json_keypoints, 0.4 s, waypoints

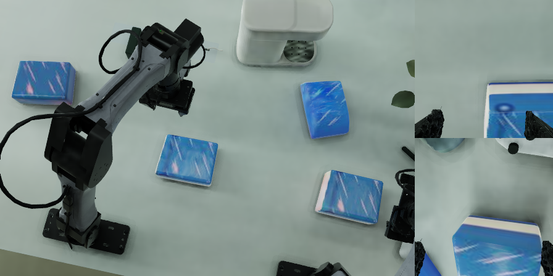R 215 -405 98, 27 0 -96, -96 3 -27, 94. L 317 150 105, -21 0 -98, -3 -100 0, 66. Camera 57 -2 1072, 21 5 -98, 22 -98 0
{"right": {"points": [183.5, -404.9, 213.5, 270.1, -406.8, 112.9, 160.7, -403.2, 82.7]}, "left": {"points": [342.5, 150.1, 222.6, 316.3, 107.3, 105.5, 318.5, 193.1, 105.1]}}

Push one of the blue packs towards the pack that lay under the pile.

{"right": {"points": [182.4, -403.3, 210.9, 269.3, -400.8, 110.5, 159.5, -398.2, 80.2]}, "left": {"points": [342.4, 150.1, 222.8, 316.2, 107.4, 105.7, 318.4, 193.0, 105.3]}}
